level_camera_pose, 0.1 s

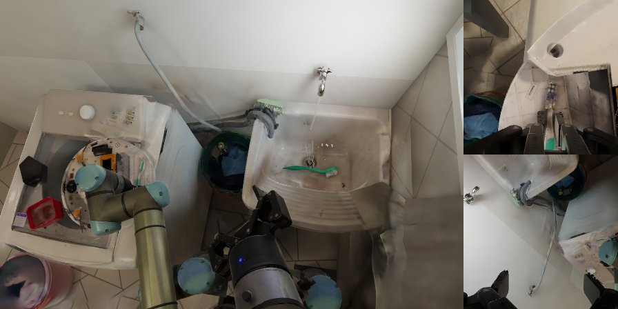R -59 497 91, -26 64 72, -76 32 -56, 88. L -514 976 243, -8 99 10, -99 -9 5, 15. Camera 1413, -13 92 36, 99 14 0
R485624273474564572424532444088 L372744311492599510401491505015

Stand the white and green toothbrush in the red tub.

L372745311492599510401491505016
